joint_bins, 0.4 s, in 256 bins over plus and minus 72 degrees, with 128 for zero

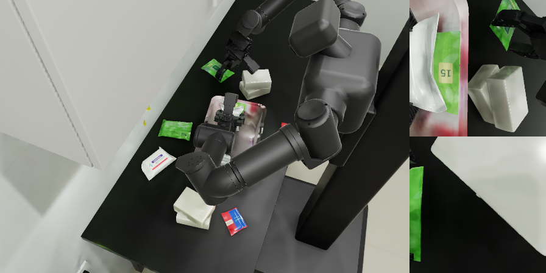R joints 83 -115 -48 -103 38 -9 45, 432 -347 36, 26 -10 -96, 38 93 0, 93. L joints 113 138 70 -115 54 12 3, 306 -97 86, 13 -83 -55, -99 -15 0, 70. Camera 59 803 1167, 23 -55 -80, -92 -39 1

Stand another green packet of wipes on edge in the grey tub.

128 128 128 128 128 128 128 157 128 128 128 128 128 128 128 192
